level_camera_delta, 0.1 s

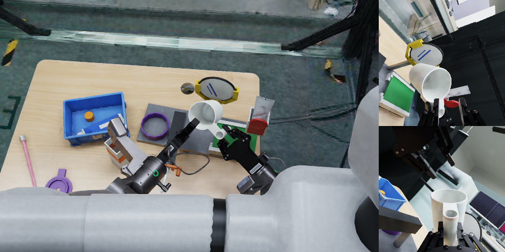R 87 919 503, -67 -25 70, 65 -63 41, 20. L 5 849 478, 57 18 80, 35 -93 -4, 32. Camera 1115, 0 87 49, 100 0 0

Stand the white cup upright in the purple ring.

R500497502535513464480 L500499500500500500499
